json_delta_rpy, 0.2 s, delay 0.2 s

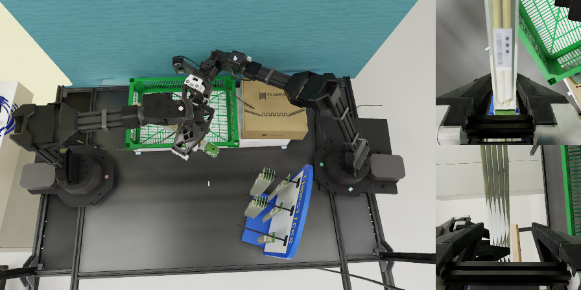R 133 83 224, -84 52 -13, 10 -8 -99, 56. L 40 50 228, 0 0 -100, 84 -54 -1, 21. Camera -251 1 1032, 33 -1 -95, -4 -100 0

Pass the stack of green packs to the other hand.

{"right": {"position": {"x": -0.2, "y": -0.4, "z": -0.1}, "grip": 1.00}, "left": {"position": {"x": 0.0, "y": 0.4, "z": -0.5}, "grip": 0.00}}
